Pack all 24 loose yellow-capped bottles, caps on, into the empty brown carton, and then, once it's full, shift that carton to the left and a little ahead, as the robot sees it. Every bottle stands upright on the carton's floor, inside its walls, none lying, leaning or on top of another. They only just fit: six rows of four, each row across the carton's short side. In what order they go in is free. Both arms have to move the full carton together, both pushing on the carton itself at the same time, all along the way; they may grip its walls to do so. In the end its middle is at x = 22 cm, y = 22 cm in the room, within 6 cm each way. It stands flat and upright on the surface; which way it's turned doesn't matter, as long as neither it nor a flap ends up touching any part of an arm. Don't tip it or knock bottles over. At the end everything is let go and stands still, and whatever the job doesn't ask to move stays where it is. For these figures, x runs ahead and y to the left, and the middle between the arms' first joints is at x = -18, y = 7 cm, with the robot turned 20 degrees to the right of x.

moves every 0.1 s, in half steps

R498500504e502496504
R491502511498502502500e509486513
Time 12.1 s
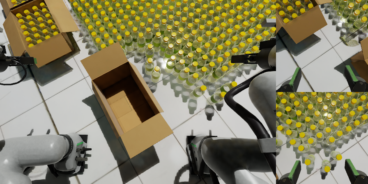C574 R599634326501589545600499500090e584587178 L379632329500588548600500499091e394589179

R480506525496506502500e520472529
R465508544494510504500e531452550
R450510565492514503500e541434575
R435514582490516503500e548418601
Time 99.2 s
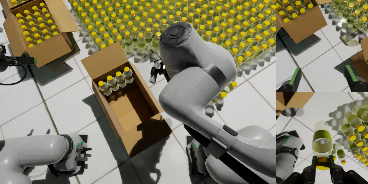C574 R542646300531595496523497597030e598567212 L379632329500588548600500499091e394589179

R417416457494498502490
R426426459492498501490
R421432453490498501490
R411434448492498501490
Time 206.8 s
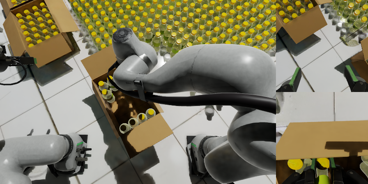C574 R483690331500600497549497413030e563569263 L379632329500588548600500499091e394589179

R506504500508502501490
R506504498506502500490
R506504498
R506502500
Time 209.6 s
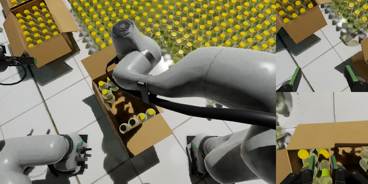C574 R486677333500600502546502411039e567566257 L379632329500588548600500499091e394589179

R598490542496500498522
R602502542496500500520
R602504539496498500511
R600500536496498502500
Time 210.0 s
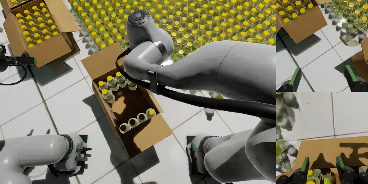C574 R499677341501600501544500410060e570565256 L379632329500588548600500499091e394589179

R598498536
R596498536498498502500
R596498534
R594498534498500502500
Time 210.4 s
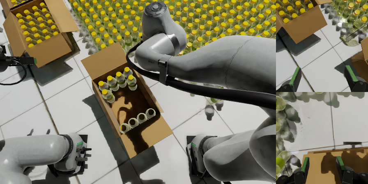C574 R513677348501600500543500410060e573564256 L379632329500588548600500499091e394589179

R594498534
R594500536
R594500536498498502500
R594500536
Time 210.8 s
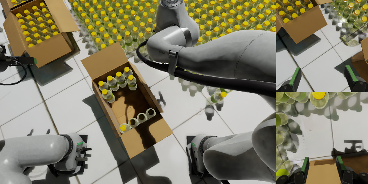C574 R526677355501600500541500409060e575564256 L379632329500588548600500499091e394589179

R592500536498500502500
R592502538
R592502538
R588504540500498502500
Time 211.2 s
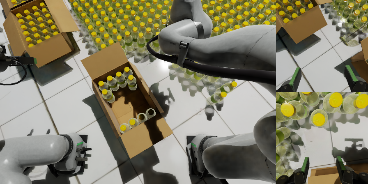C574 R539677360501600500539500408060e577564257 L379632329500588548600500499091e394589179

R578506537
R562508534
R550510531500498502500
R540514531
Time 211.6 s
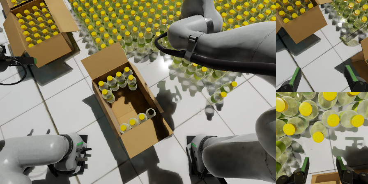C574 R549677364501600500538499407060e579564258 L379632329500588548600500499091e394589179

R534516530
R528516530
R520514525
R519514523
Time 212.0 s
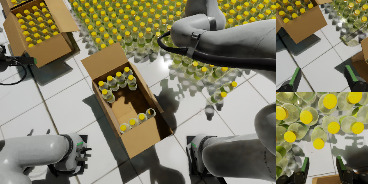C574 R552678365501600500537499407060e579565260 L379632329500588548600500499091e394589179

R517516523
R519518523
R521520523
R519518523
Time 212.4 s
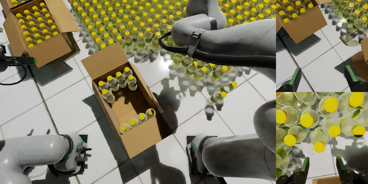C574 R554679366501600500537499407060e579565261 L379632329500588548600500499091e394589179

R515514521
R511510519
R509508517
R507508516
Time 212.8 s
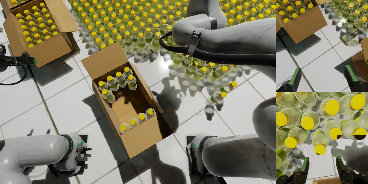C574 R555680367501600500538499407060e579565262 L379632329500588548600500499091e394589179

R507508512
R503506508
R502504504
hold
